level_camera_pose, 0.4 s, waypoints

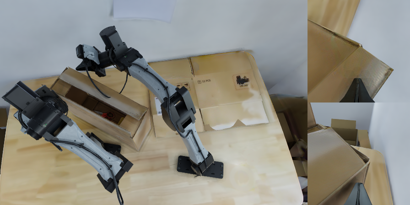R -285 696 411, -94 27 -19, -23 -12 97, 0. L -343 638 270, -35 71 61, -50 -69 52, 0. Camera 970, 0 93 36, 100 0 0
R429674353406527481477488597000 L414660318465571561450431552000

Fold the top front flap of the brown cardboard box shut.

R428674352406529483479489597000 L417660323472571565456430557000
